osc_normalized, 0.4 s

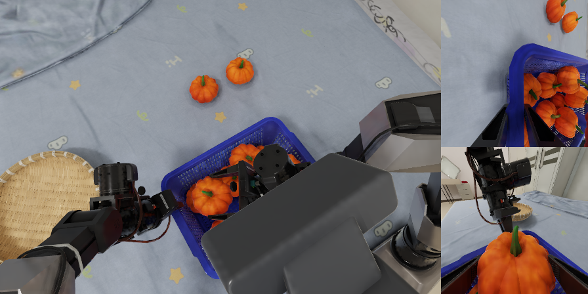R 286 -11 157, 47 70 -54, 84 -55 1, 77. L 324 72 90, -3 -54 -84, -3 -84 54, 17. Camera 176 46 747, 31 -20 -93, -54 -84 0

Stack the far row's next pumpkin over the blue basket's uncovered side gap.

[-0.077, 0.099, -0.222, 0.003, 0.005, 0.032, 0.22, 0.000, 0.000, 0.000, 0.000, 0.000, 0.000, 1.00]
